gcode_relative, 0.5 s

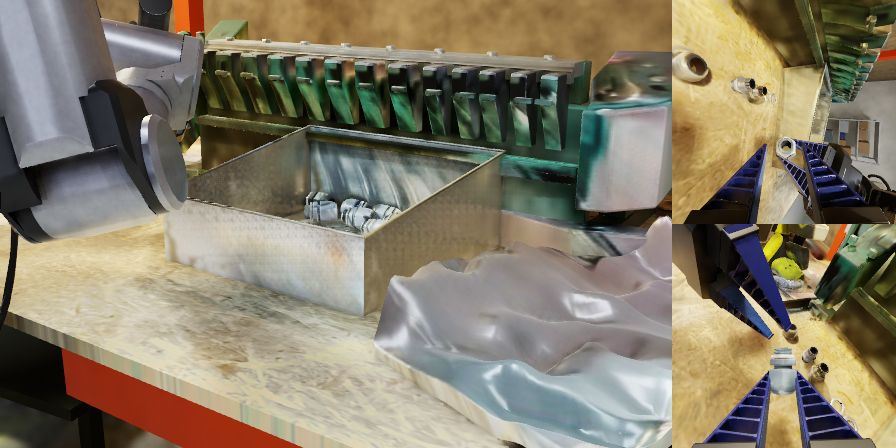R 365 56 97, 49 70 -52, 87 -42 25, 27. L 376 109 115, 50 -76 -41, 10 -42 90, 42. Camera -369 -795 344, 78 55 -30, 58 -82 0

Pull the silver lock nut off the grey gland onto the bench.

T1 G91 G1 X0.6 Y2.9 Z-0.8 A-0.1 B-0.1 C-0.1 S0.0
T2 G91 G1 X-1.1 Y-2.2 Z-2.4 A0.4 B-0.1 C-0.1 S40.8
